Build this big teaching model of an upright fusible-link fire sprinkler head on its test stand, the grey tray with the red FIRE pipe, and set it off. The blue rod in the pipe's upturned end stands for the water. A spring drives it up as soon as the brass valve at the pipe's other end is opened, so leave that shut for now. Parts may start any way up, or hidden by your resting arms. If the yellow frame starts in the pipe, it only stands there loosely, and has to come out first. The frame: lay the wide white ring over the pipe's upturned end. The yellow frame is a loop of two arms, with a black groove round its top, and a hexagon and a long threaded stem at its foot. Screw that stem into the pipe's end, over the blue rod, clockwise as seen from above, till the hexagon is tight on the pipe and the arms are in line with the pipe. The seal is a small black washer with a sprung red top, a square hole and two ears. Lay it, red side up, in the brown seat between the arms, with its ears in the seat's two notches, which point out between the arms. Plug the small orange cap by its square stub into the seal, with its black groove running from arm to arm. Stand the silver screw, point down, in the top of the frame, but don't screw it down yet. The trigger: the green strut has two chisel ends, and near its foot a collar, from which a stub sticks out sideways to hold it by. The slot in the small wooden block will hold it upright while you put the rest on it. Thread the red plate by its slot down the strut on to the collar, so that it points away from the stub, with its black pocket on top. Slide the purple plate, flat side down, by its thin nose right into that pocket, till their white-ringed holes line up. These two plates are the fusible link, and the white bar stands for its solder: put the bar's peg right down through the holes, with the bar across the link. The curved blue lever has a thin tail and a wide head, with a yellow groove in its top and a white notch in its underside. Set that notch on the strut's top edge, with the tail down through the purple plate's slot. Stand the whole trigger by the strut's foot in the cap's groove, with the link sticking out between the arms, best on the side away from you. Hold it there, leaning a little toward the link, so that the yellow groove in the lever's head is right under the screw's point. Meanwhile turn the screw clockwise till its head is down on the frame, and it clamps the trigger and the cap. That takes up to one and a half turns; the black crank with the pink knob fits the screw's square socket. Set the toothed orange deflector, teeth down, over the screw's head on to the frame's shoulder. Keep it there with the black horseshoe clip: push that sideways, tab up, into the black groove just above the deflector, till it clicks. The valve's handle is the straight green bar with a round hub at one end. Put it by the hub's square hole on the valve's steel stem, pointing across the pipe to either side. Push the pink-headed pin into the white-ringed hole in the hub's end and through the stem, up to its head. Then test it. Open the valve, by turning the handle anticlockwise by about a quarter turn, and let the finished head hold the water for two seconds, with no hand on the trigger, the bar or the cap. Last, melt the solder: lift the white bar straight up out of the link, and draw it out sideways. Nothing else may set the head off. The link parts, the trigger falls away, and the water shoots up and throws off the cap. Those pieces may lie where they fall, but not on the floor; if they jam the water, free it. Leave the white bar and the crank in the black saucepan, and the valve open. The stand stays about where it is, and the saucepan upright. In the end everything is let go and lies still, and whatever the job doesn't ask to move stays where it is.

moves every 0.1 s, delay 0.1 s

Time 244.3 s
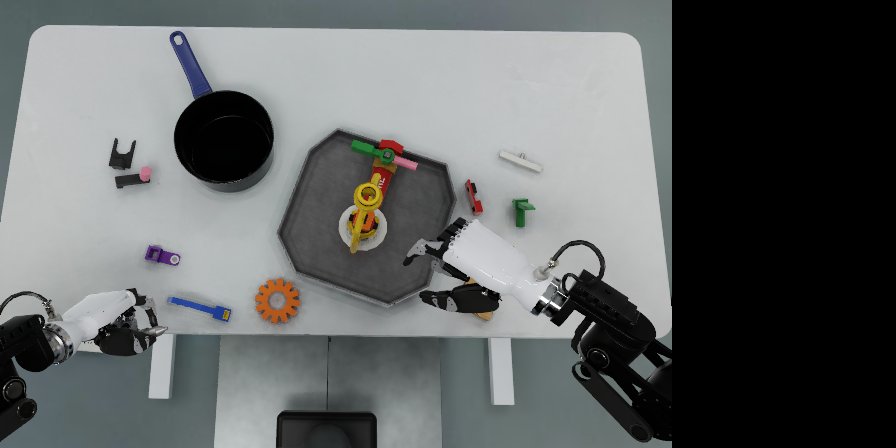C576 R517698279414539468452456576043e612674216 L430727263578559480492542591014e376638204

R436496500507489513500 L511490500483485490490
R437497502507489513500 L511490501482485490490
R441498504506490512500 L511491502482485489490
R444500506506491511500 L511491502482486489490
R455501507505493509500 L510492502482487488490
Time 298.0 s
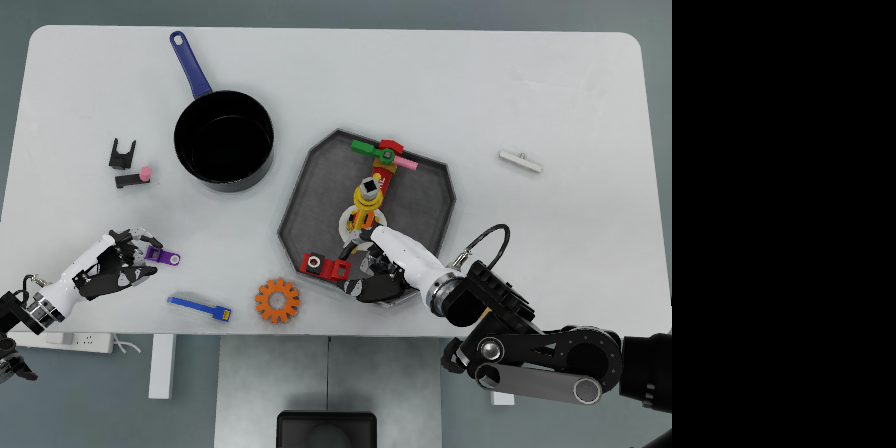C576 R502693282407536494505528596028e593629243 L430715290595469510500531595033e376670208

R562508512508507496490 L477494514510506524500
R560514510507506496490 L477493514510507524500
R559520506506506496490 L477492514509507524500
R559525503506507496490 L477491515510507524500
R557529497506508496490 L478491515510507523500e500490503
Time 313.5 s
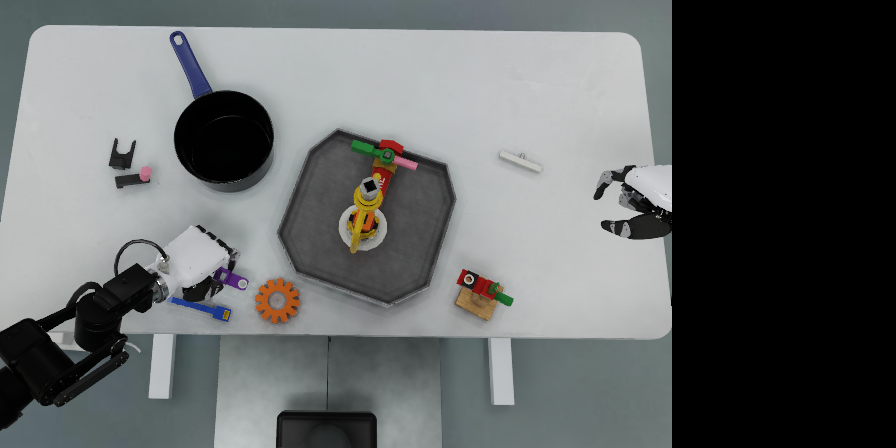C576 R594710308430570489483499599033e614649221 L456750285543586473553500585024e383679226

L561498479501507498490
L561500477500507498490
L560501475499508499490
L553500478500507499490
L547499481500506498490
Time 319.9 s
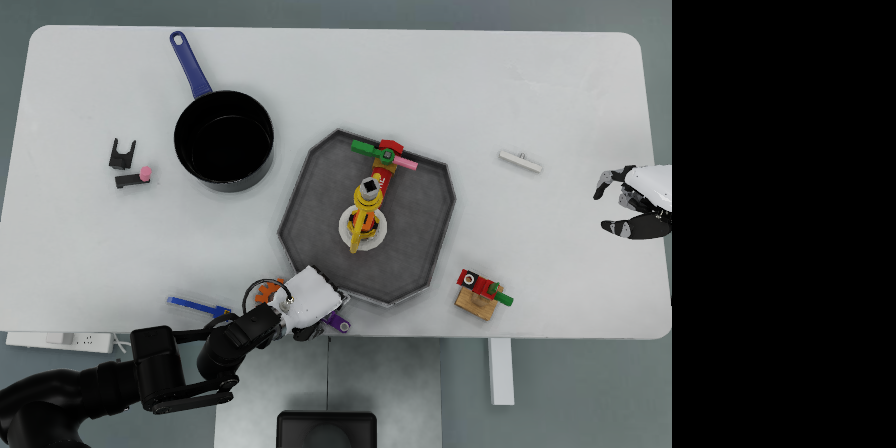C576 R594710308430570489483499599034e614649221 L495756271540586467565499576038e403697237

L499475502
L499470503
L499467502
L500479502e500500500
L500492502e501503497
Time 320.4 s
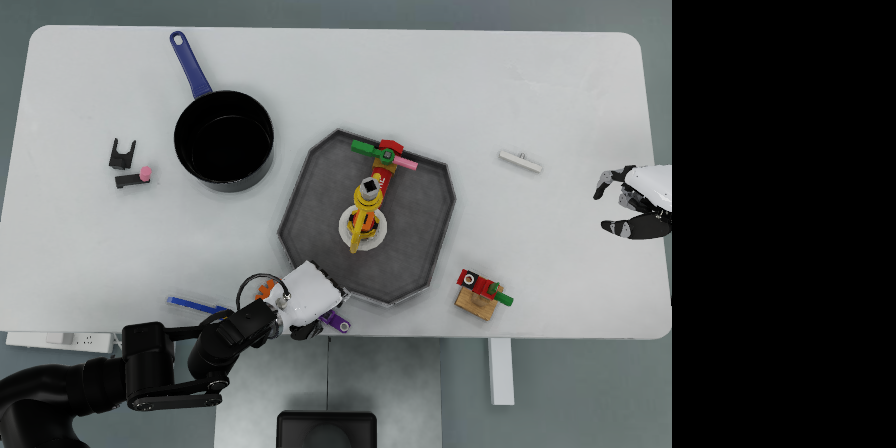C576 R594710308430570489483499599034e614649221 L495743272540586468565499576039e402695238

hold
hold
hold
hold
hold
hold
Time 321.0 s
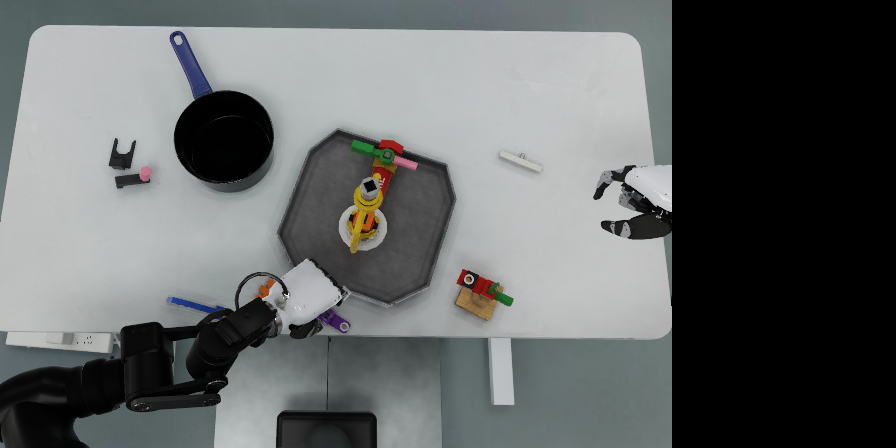C576 R594710308430570489483499599034e614649221 L495743272540586467565499576039e400694236

L486496505500498500500
L471491510499496500500
L454488516499493500500
L445485520499491499500
L440485522499490499500
L438485522498490500500
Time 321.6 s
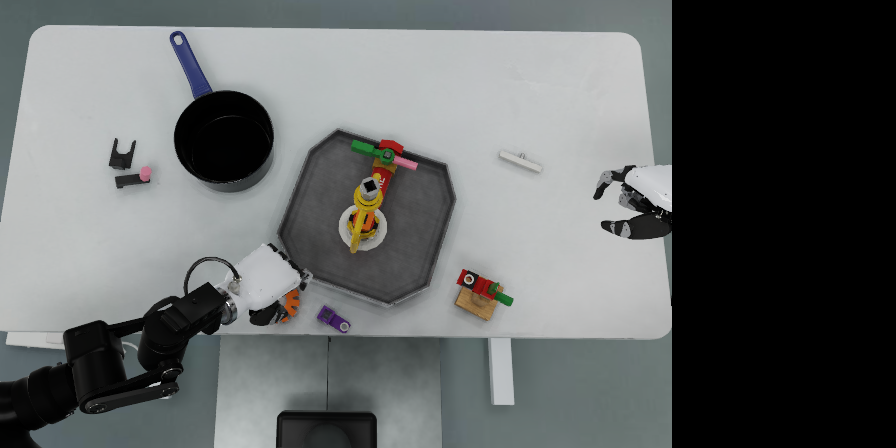C576 R594710308430570489483499599034e614649221 L478736278546583470558497582039e389686231

L438485521498490501500
L438485523499490501500
L439484522499490500500
L439484522499490500500
L438484522499490500500
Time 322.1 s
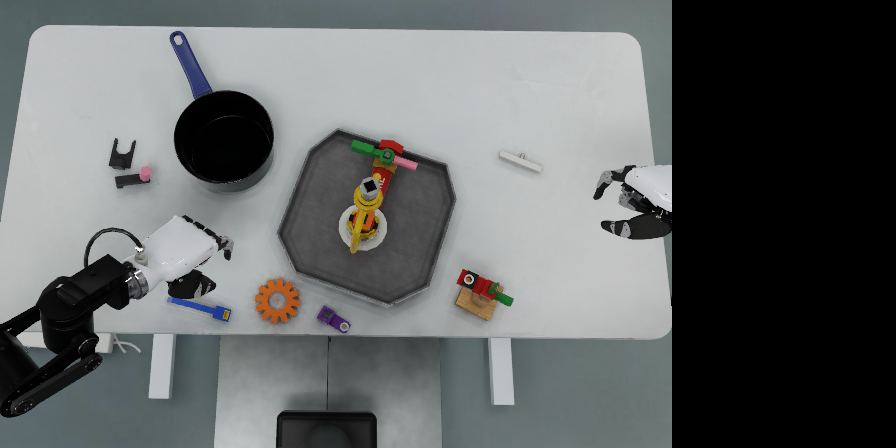C576 R594710308430570489483499599034e614649221 L447725289554581476543498590039e377667218

L439483522498490500500e493465487
L440482522498490500500e496469490
L440478525500490500500
L443479523500490499500
L447480522500491499500
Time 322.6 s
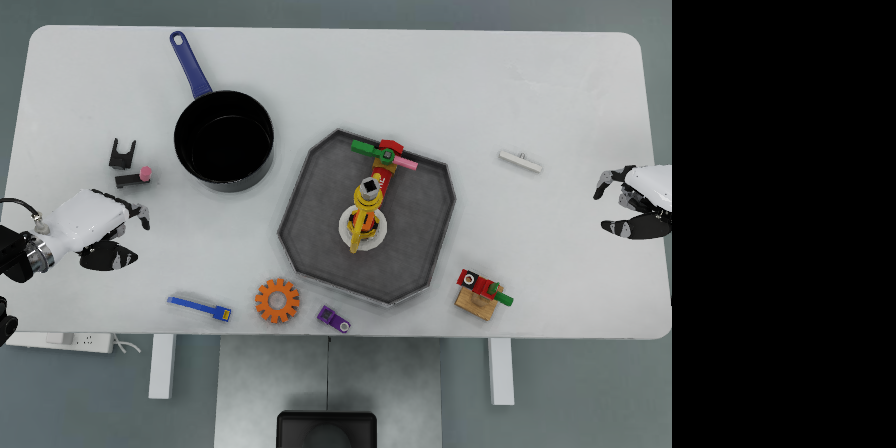C576 R594710308430570489483499599034e614649221 L418716298560578483528500596039e375655213

L457484518500493499500
L465486516500494499500
L473488512500495499500
L479490511501496499500
L489494506
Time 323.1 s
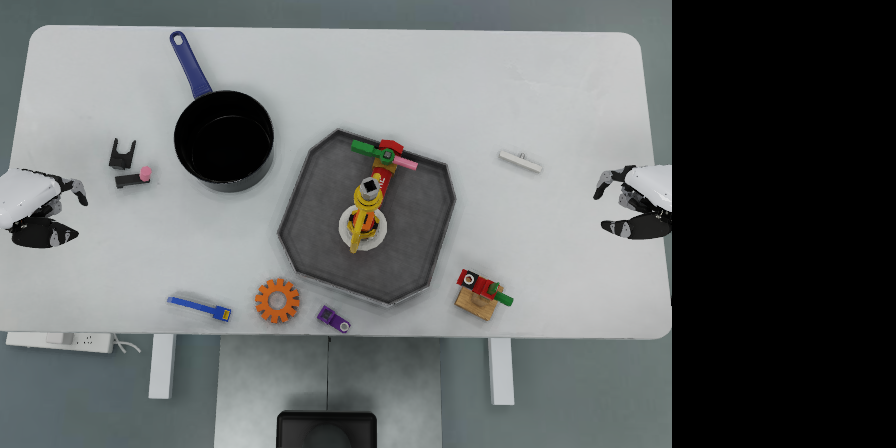C576 R594710308430570489483499599034e614649221 L401710304562577488519500598039e375654214

L497497503
hold
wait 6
R491501489498497498500
R481502477495495497500
R471504466493491495500
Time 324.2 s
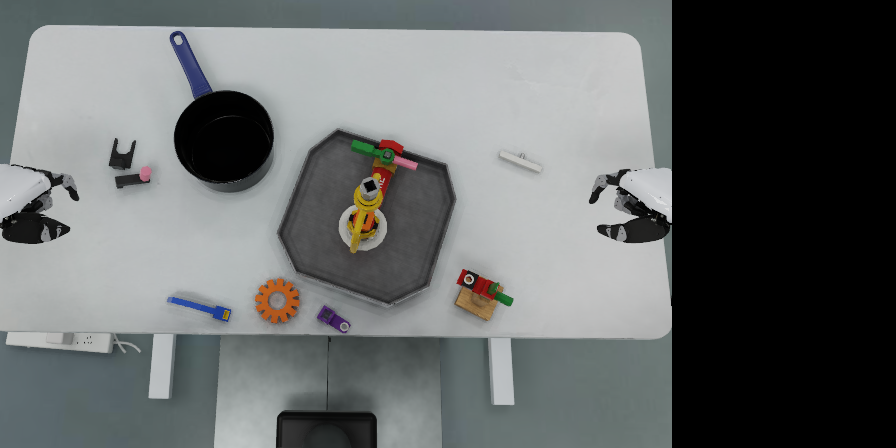C576 R590711303432571484479503598034e615648219 L400709305563577489518499598039e375654214

R465506462492488493500
R459508462492487492500
R457509464492486492500
R455510465494485492500
R454511468495484492500
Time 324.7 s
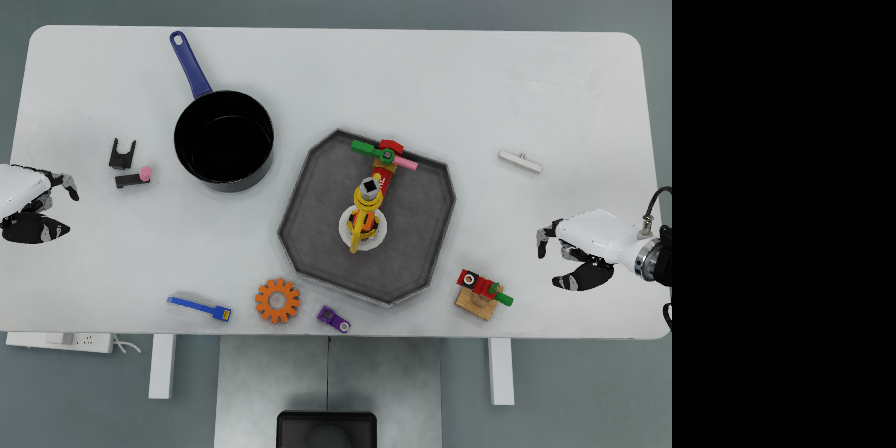C576 R571716283449576460459520589034e615646216 L400709305563577489518499598039e375654214

R451513470496483493500
R448514473498483494500
R446516475500483494505
R445517478501482495505
R444519483503482497505
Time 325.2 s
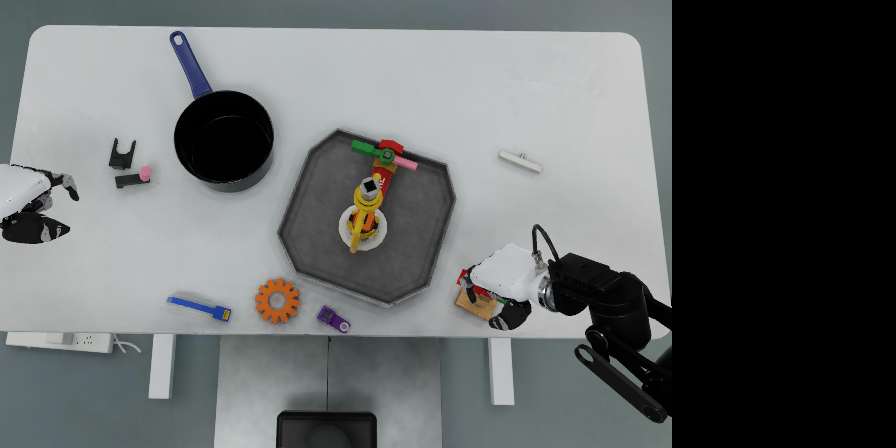C576 R549723271471580448441528576035e612648225 L400709305563577489518499598039e375654214

R443521487504483498500
R443524490506484499500
R442524493508484500500
R443525498508486502500
R443526502509488504500
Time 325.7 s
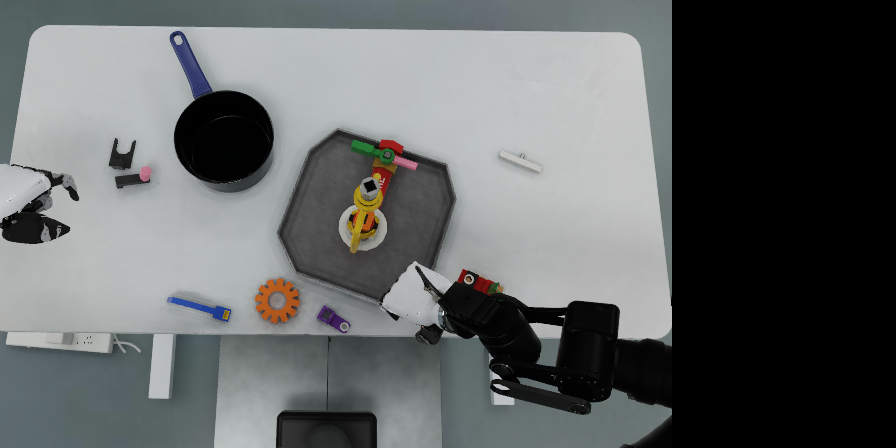C576 R522734267488587453423522561037e601659246 L400709305563577489518499598039e375654214

R449526506509491505500
R453525507509492505500
R463521509508495505500
R469517508506497505500
R478514509504498504500
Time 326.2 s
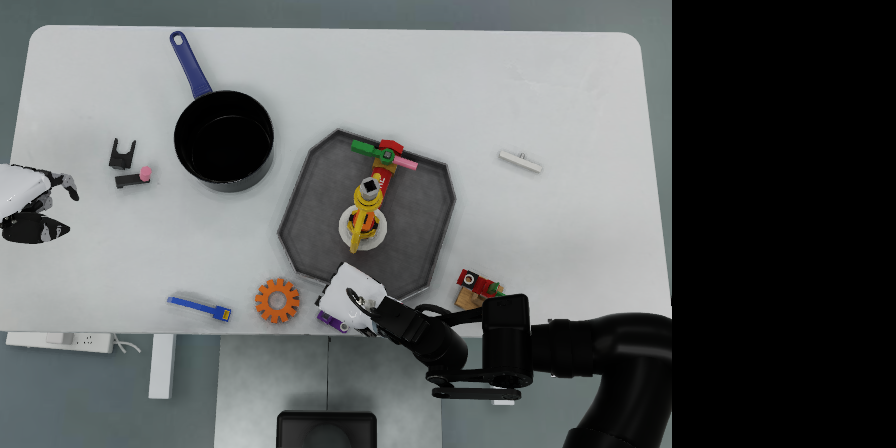C576 R500745272485593467415505552037e585672256 L400709305563577489518499598039e375654214

R482512508503498503500
R491507505
R496503500
hold
hold
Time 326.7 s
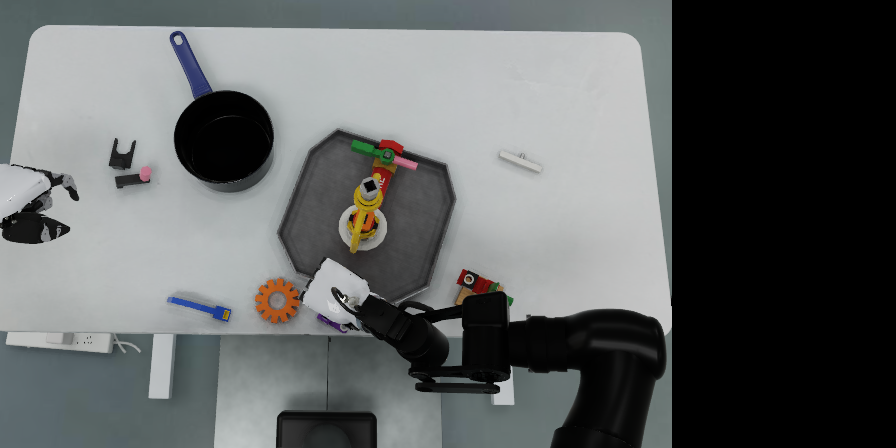C576 R494749274482594470414500551037e580677257 L400709305563577489518499598039e375654214

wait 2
R500509499
R501517499
R501519498499501500500
R500517498
R500513498
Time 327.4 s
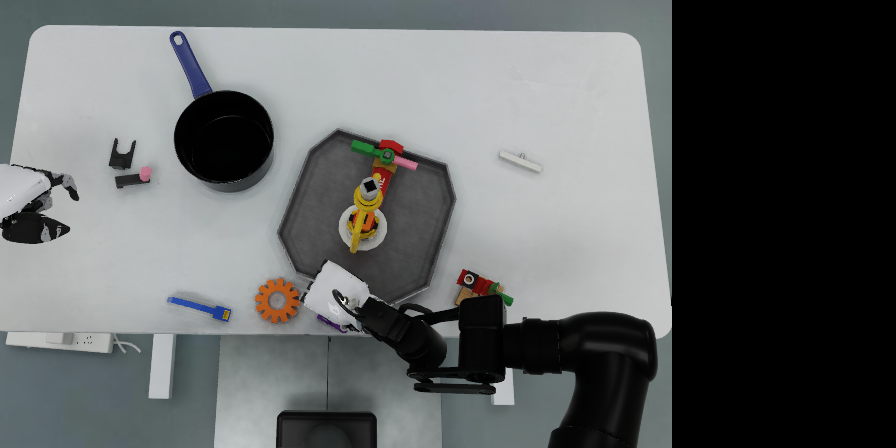C576 R494756274482594471414500551037e580680257 L400709305563577489518499598039e375654214

R500510499
R500504500
hold
Re501504497
Re501504497
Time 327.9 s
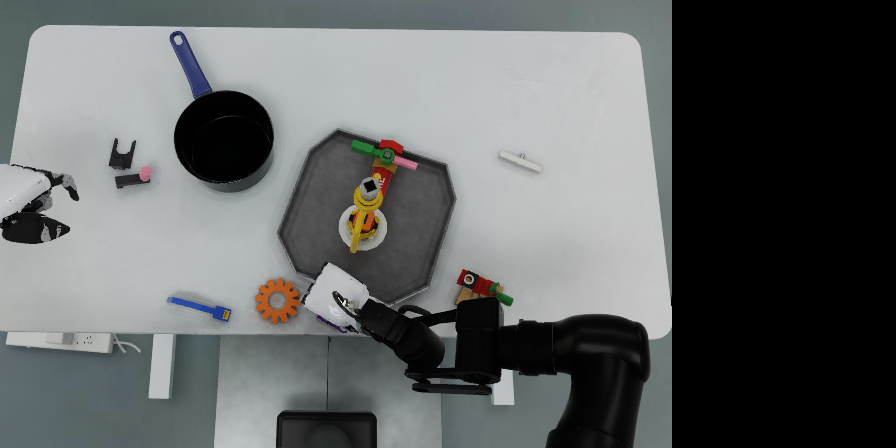C576 R494758274482594470414500551037e579681256 L400709305563577489518499598039e375654214

hold
hold
R501500500500500500462
R500500500500500500462
R500500500500500500483
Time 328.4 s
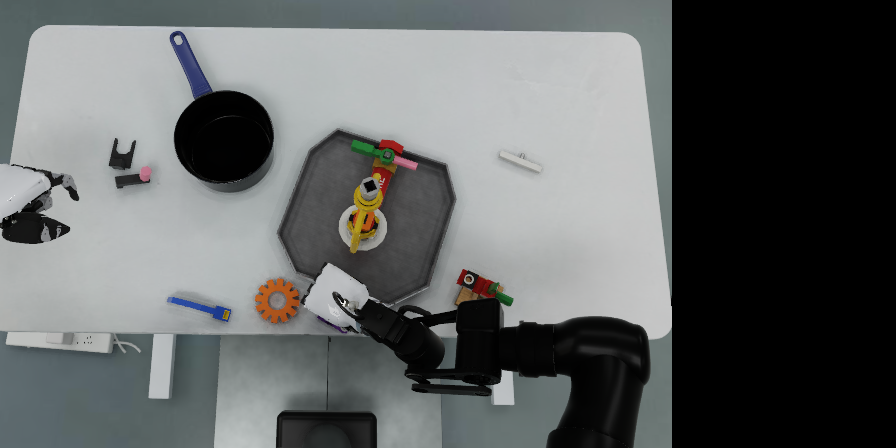C576 R494758274482594470414500551022e579682256 L400709305563577489518499598039e375654214

R500500500500500500483
R500500500500500500483
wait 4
R500490500
R500480500
R500475502
R501475502
R501484502
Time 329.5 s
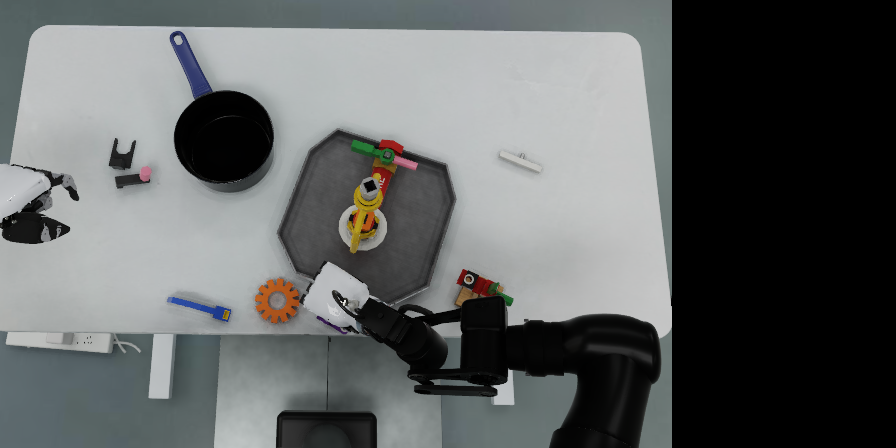C576 R494750273482593469414500551022e581679256 L400709305563577489518499598039e375654214

R500494502
hold
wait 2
R510489494
R520478487500499499490
R535469492500498499490
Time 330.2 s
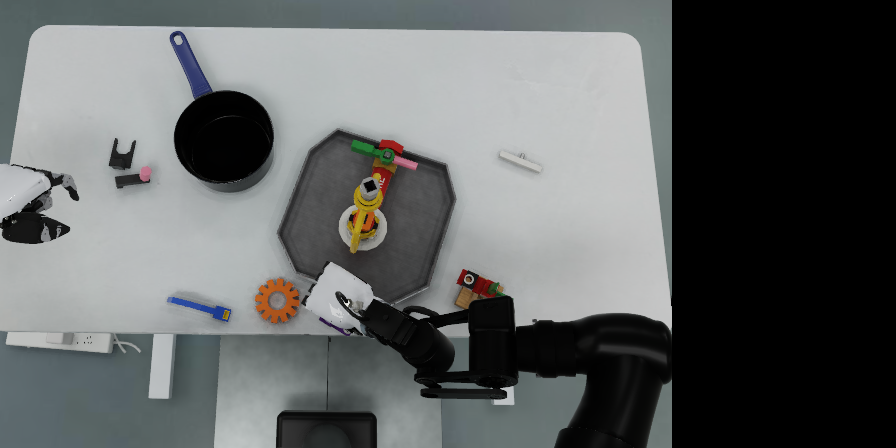C576 R497744271483594469414500550022e586673254 L400709305563577489518499598039e375654214

R545465498500498498490
R552470515500499497490
R553476526500499498490
R552486540501500498490
R548493546501500497490
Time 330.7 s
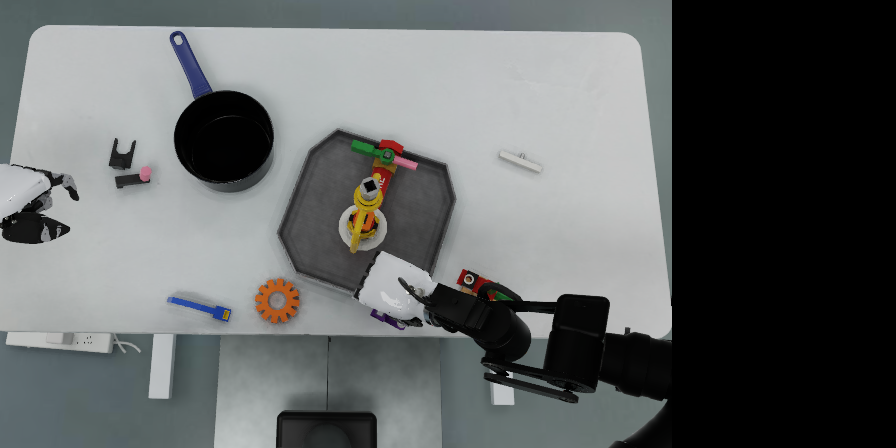C576 R520731278487593466411504545022e601659246 L400709305563577489518499598039e375654214

R538499544
R529502540
R522506528500500499490
R517508519
R515513504
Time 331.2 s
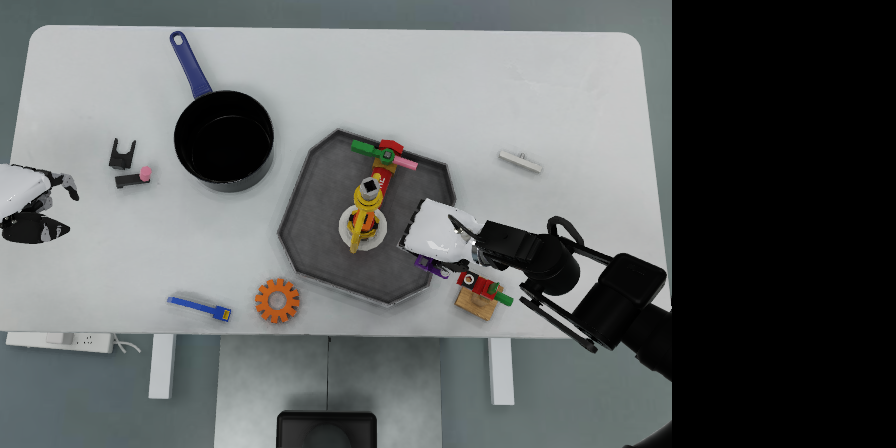C576 R534733295489594467411506545022e603656244 L400709305563577489518499598039e375654214

R517518494
R512513493
R505505497
hold
hold
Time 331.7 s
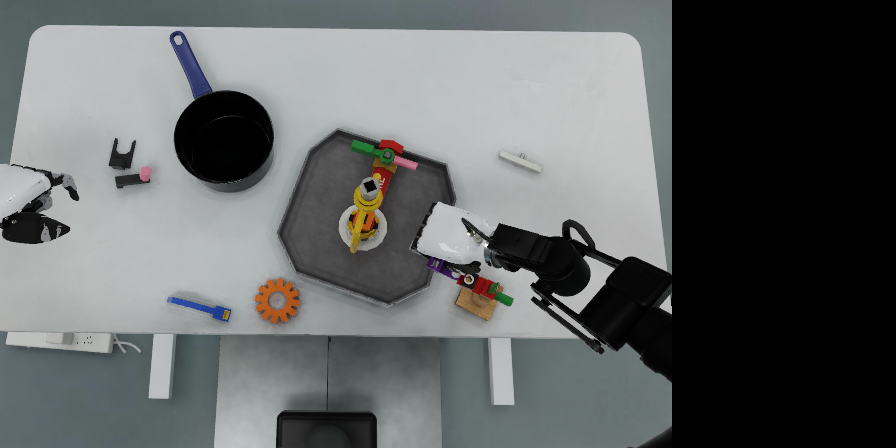C576 R538737294489594466411506545022e604657242 L400709305563577489518499598039e375654214

R503501499
R505503497501499501490
R504503497
R505502496
R506500497
R507500496
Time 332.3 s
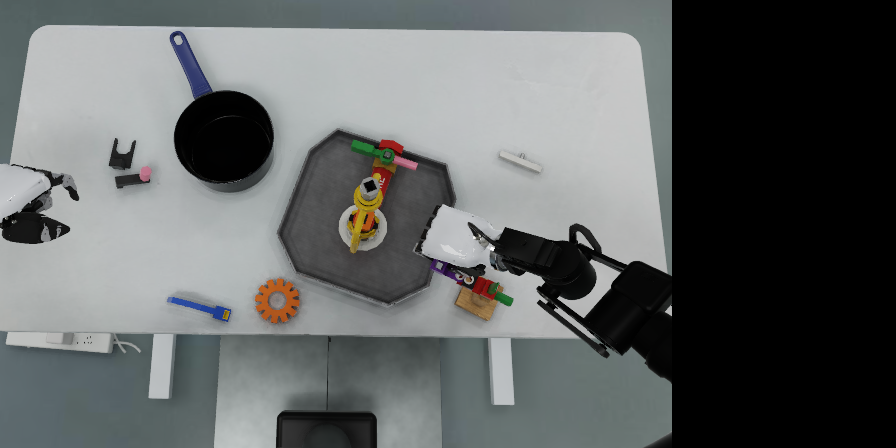C576 R540738293489594467410505544022e605657241 L400709305563577489518499598039e375654214

R507500496
R507500496
R507500496
R505501497
R503501498
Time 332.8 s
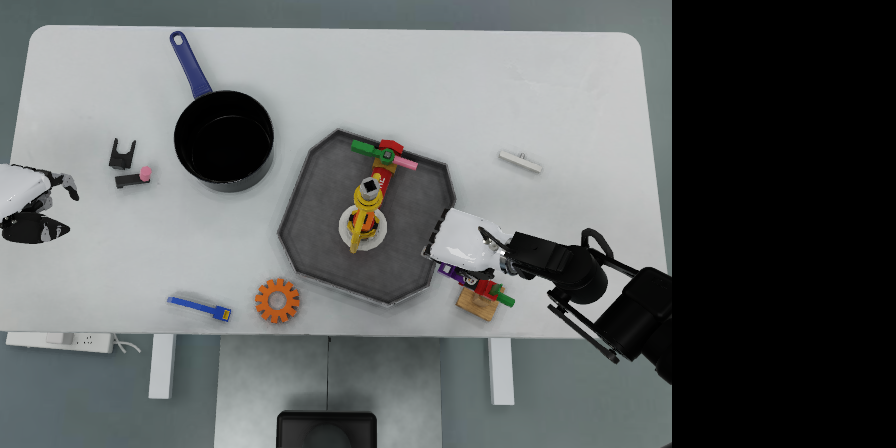C576 R543738292489594467410504544022e606657239 L400709305563577489518499598039e375654214

R501501499
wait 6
R500500500500500500516
R500500500500500500516
R500500500500500500512
R500500500500500500505
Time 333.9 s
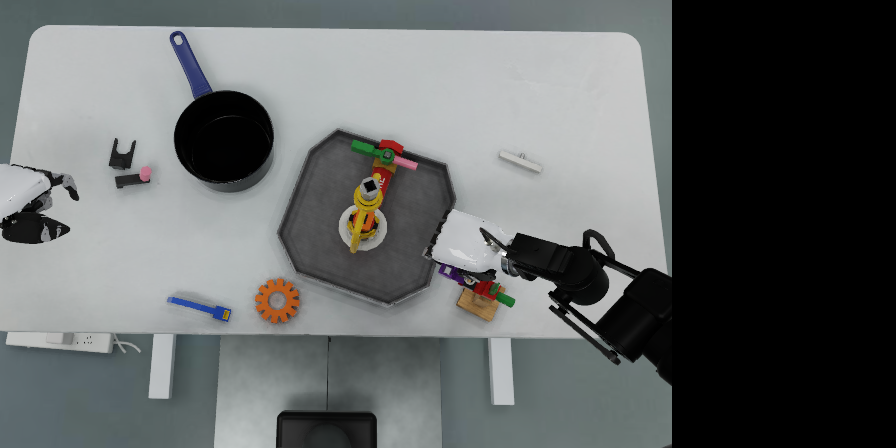C576 R544738291489594467410505544028e607656238 L400709305563577489518499598039e375654214

hold
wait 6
R502491503
R503483506
R506479512501503500500
R508481515501506501500
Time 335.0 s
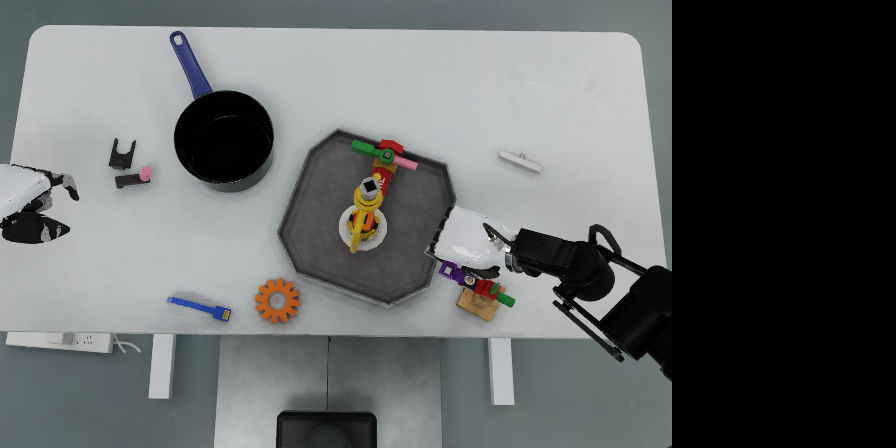C576 R544734292489594467411505544029e607655238 L400709305563577489518499598040e375654214

R516493520501514502500
R523504524500521503500
R528512525499525503500
R528513527500526503500
R528514527500526503500
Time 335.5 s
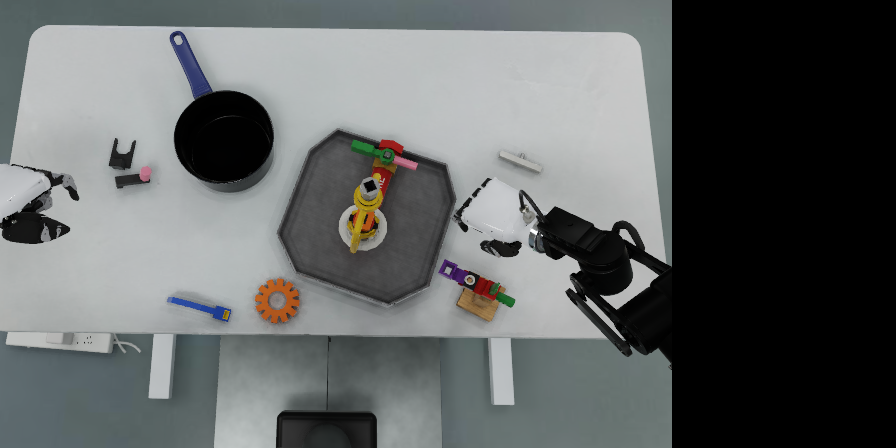C576 R556735306473593474433501574029e608657237 L400709305563577489518499598040e375654214

R527514526500525504500
R526513527500525504500
R526514527500526504500
R525514527500526504500
R525514526499525504500
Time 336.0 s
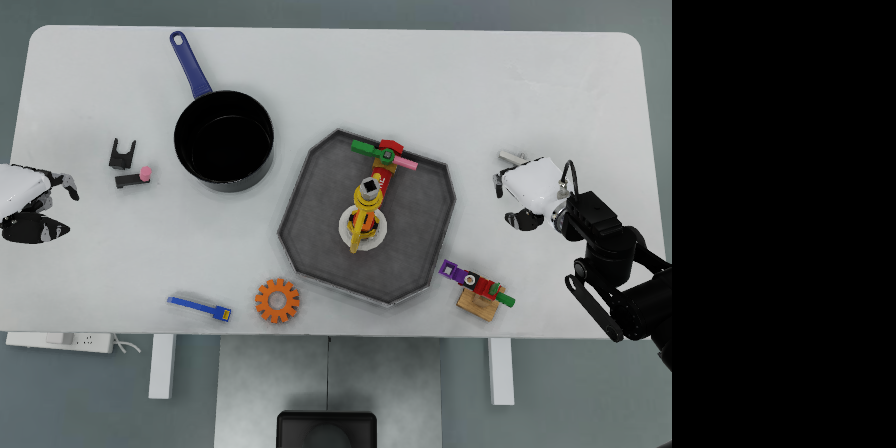C576 R569740319459591489471498596029e606662239 L400709305563577489518499598040e375654214

R525513527499525504500
R525513528500526504500
R522513526500524504500
R520513524500522503500
R516510521500518503500
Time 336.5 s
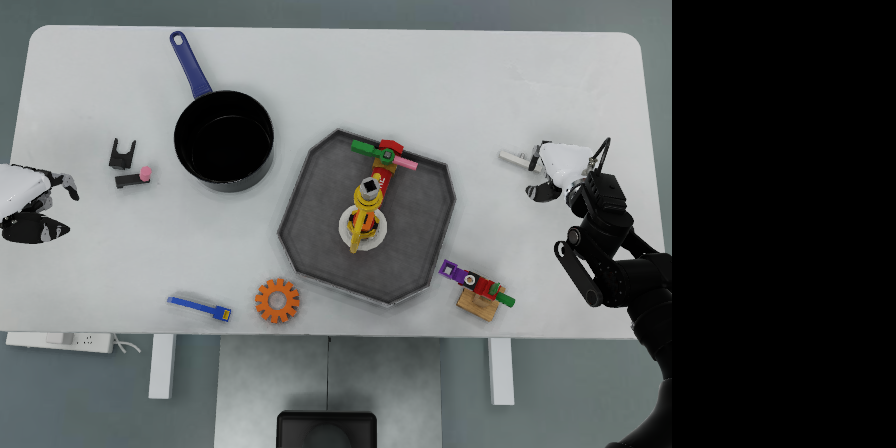C576 R583747333453588509516499599029e600670245 L400709305563577489518499598040e375654214

R511508517500514503500
R508507513500511502500
R506505511500509502500
R501502506500505501500
R498500503
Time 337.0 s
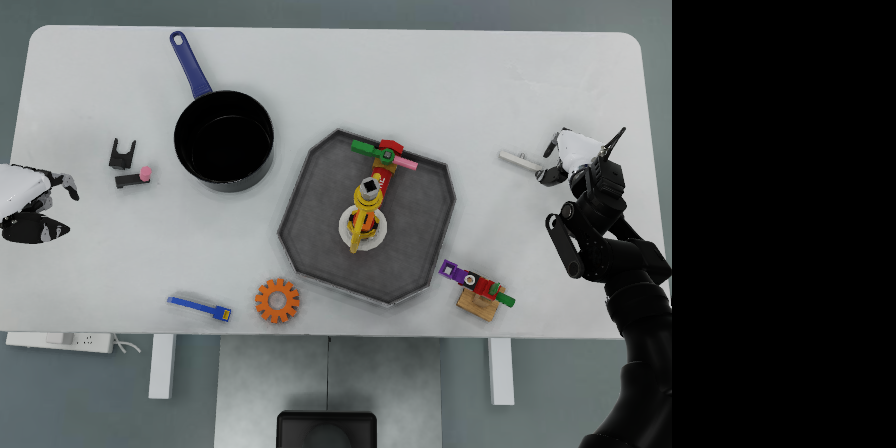C576 R589751340454587520538500592029e593675250 L400709305563577489518499598040e375654214

R497499502
R498499502
R498499501
R498499501
R498499501
R498499501
R499499501
R499499501
R498499501
R498499501
R499499501
R499499501
R499499501
R499499501
R498499501
R498499501
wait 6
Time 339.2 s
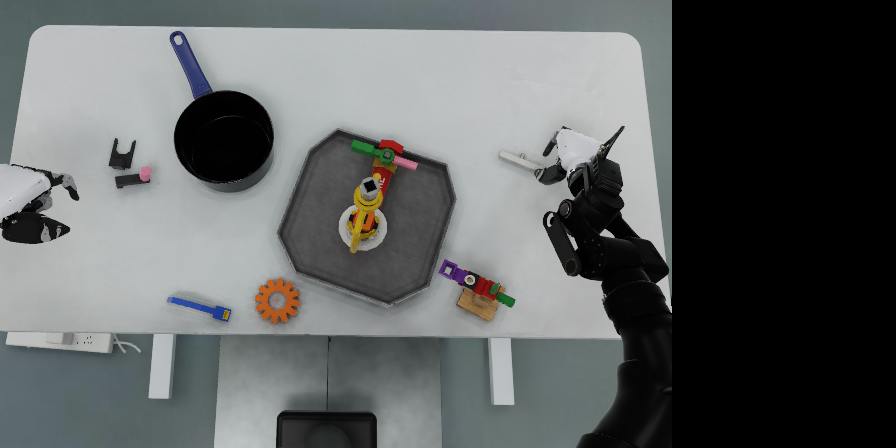C576 R589751340454586520538500592029e592675251 L400709305563577489518499598040e375654214

hold
R500508500
R500516500
R500519499
R500517498
R501513499
R501510499
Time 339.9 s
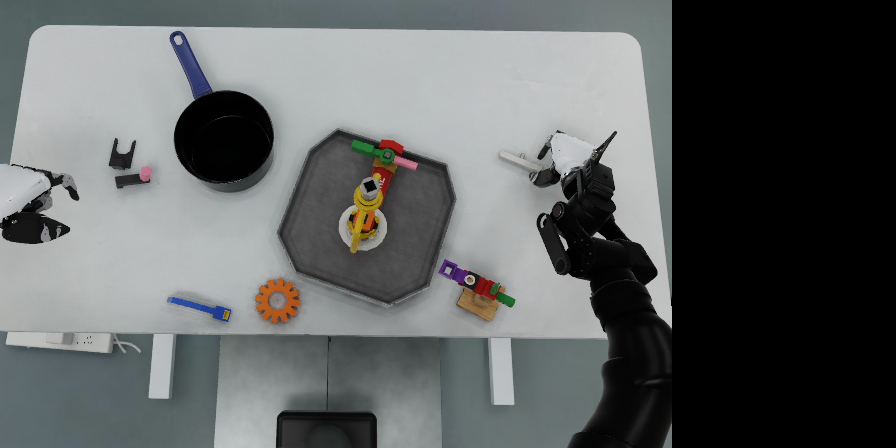C576 R588756341453586520539500592029e589679252 L400709305563577489518499598040e375654214

R501506499
R501503498
R502502499
R502501499
R502501499
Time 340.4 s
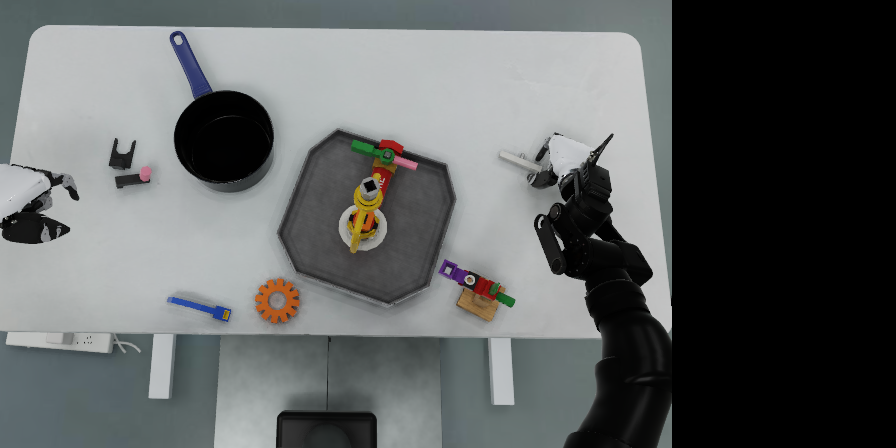C576 R588758341453586520539500592029e588680252 L400709305563577489518499598040e375654214

R501501499
R502501499
R502501499
R502501499
R502501499
R502501499
R502501499
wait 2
R500501499500499500469
R500501499500499500469
R501500499500500500493
R501500499500500500494
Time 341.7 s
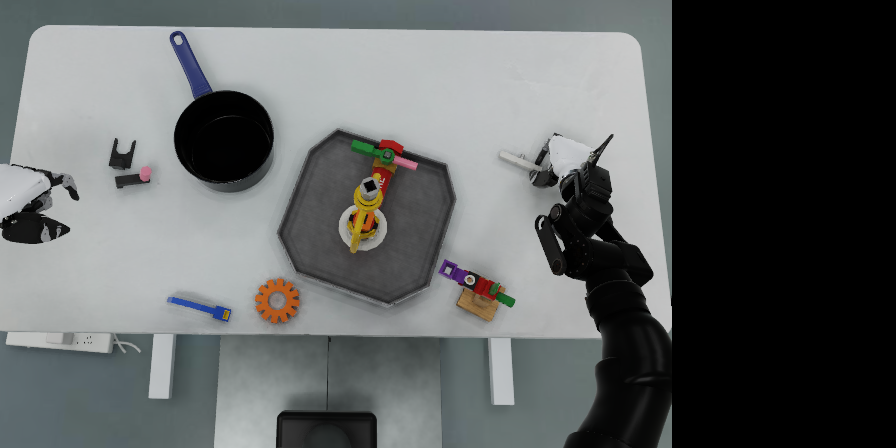C576 R588759341453586520538499593011e588680252 L400709305563577489518499598040e375654214

R501500500500500500494
R501500500500500500494
hold
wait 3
R500490500
R500480500
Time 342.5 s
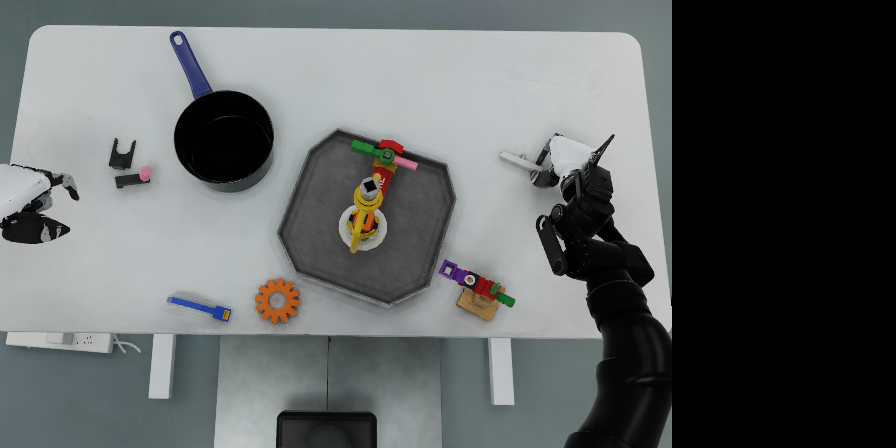C576 R588758340453586519537500593011e589679251 L400709305563577489518499598040e375654214

R502472502
R502472502
R502482502
R501492502
hold
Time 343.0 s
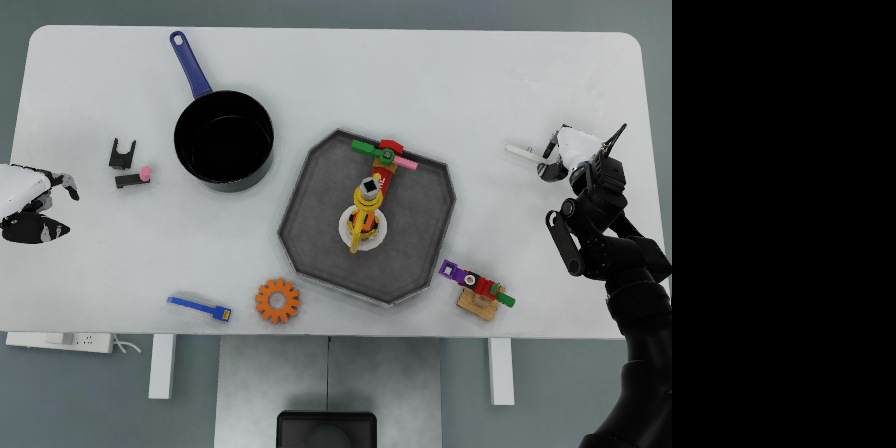C576 R589749340453586519537500593011e594674250 L400709305563577489518499598040e375654214

hold
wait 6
R495489497500501507494
R489478494500502514494
R489470487501504520494
R488468480501505523494
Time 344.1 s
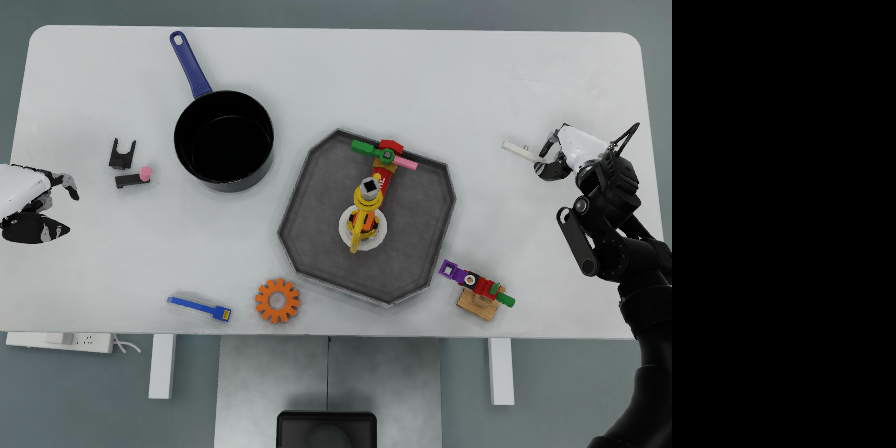C576 R584743339441578520539506592011e597672247 L400709305563577489518499598040e375654214

R492471471499506524494
R493473466498507524494
R495477462496508523494
R495479459496509522494
R495482456495510522494e518476462
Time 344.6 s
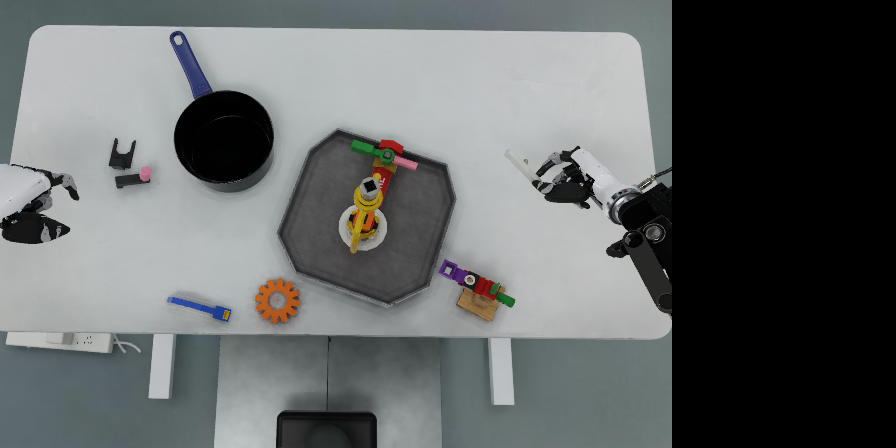C576 R577727323415545526542529586011e610665231 L400709305563577489518499598040e375654214

R495484454494511521494e514473462
R497487455492512520494
R495489455492512520494
R494493455490513519494
R493495456489514518494
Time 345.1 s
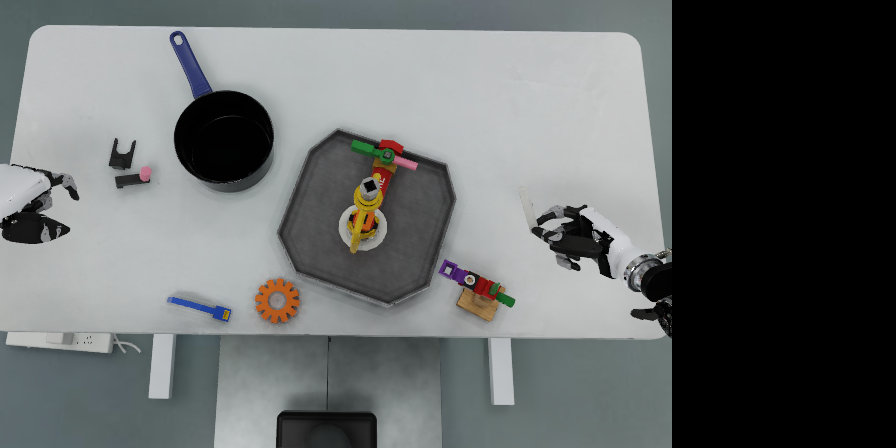C576 R571718301409513540540557572011e616653214 L400709305563577489518499598040e375654214

R491498460488514518494
R490501462487514517494
R487503467487514516494
R486505470486515515494
R483508477485515515494
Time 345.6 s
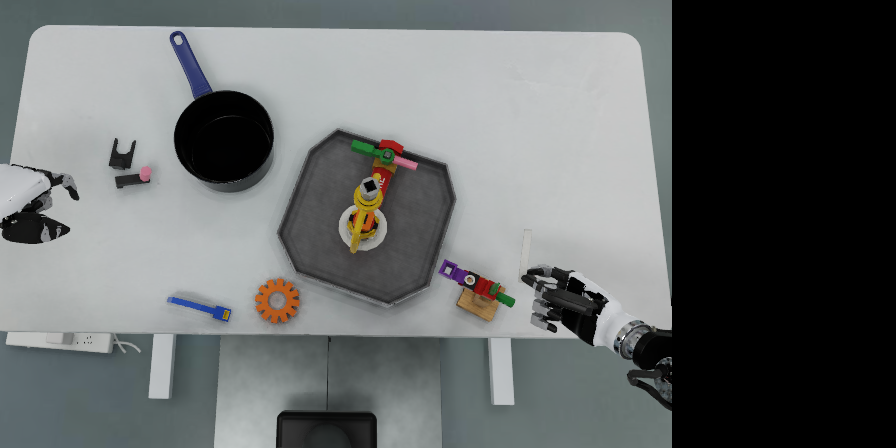C576 R564716282423495564531585543011e615642205 L400709305563577489518499598040e375654214

R480510481484514514494
R476511488484513514494
R474513494483513514494
R474514502485511512494
R474513508488509509494
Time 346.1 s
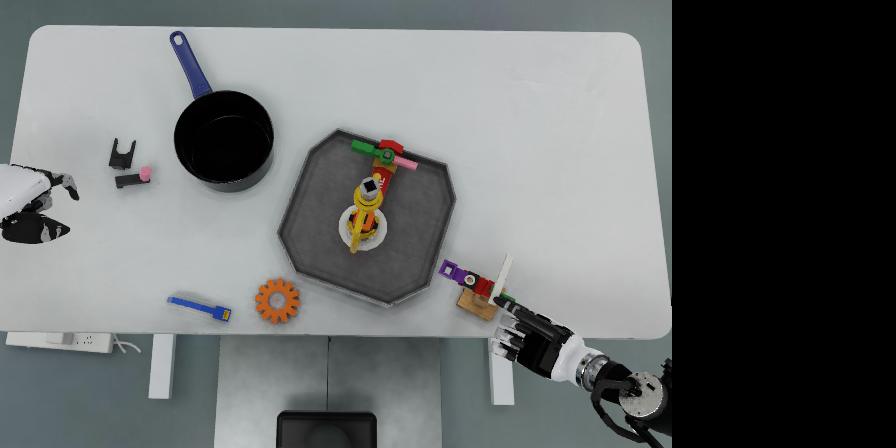C576 R554722277443502582516598508011e616645206 L400709305563577489518499598040e375654214

R479514509492506507494
R483515508494504506494
R493522505496502502494
R498527501
R500519498
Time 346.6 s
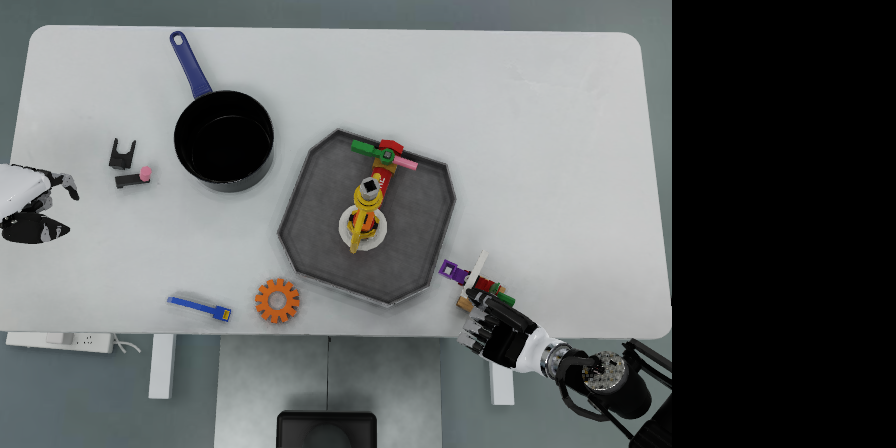C576 R548729280448506585509600498011e617655212 L400709305563577489518499598040e375654214

R499507498
hold
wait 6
R501503499
R501506499500499499494
R500507499
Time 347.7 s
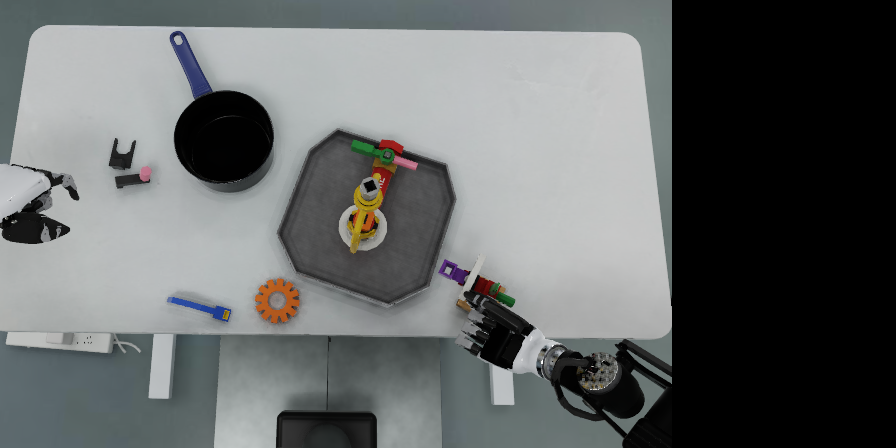C576 R548733279448507585510599498011e617658213 L400709305563577489518499598040e375654214

R499506499
R499506499
R500506500
R500506500
R500506499
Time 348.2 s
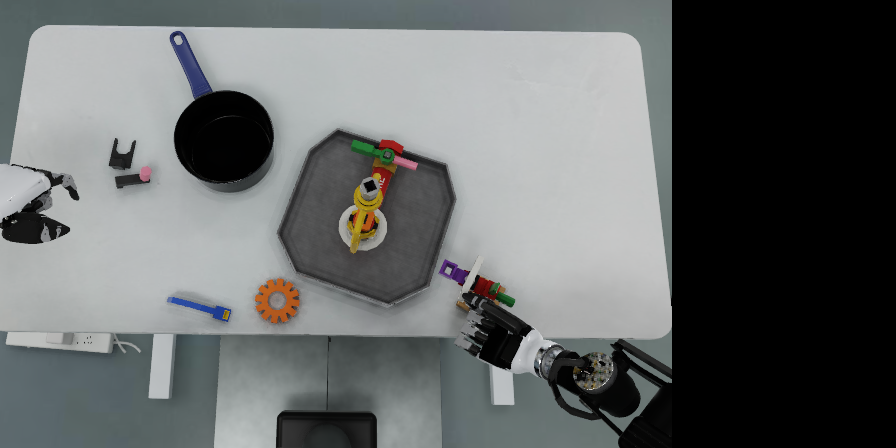C576 R548736279448507585510599498011e616660214 L400709305563577489518499598040e375654214

R501504499
R500500500
hold
R500499500
hold
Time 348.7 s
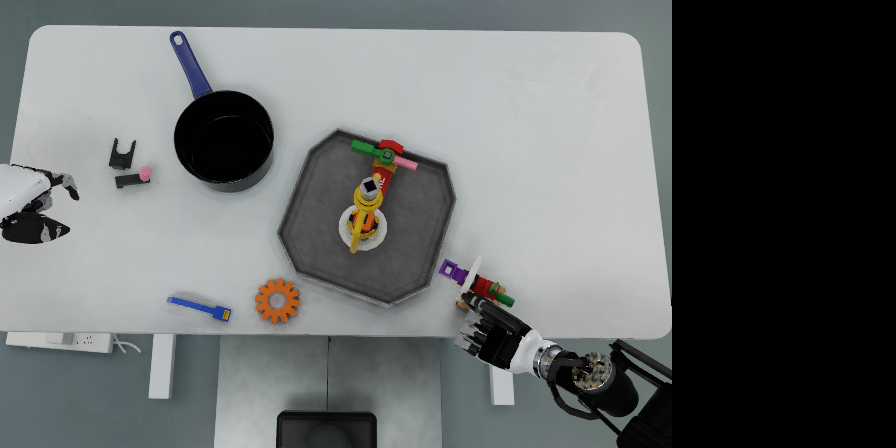C576 R548737279447507585510599498011e616660214 L400709305563577489518499598040e375654214

hold
R500500499500500500515
R500500499500500500515
R500500500500500500511
hold
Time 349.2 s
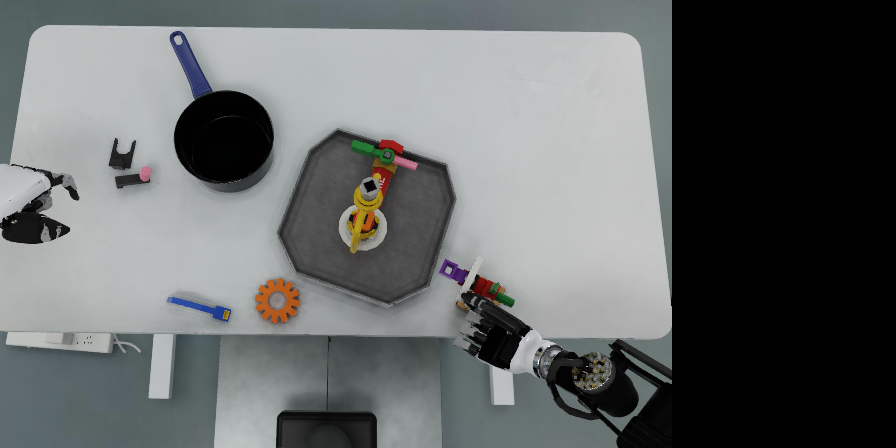C576 R548737279448507585510599498016e616660214 L400709305563577489518499598040e375654214

hold
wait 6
R505499492 L508511492500501500496
R509498484 L516521484
R514497479501498498500 L522534473498501500493
R515494478502496497500 L524542468498502500495
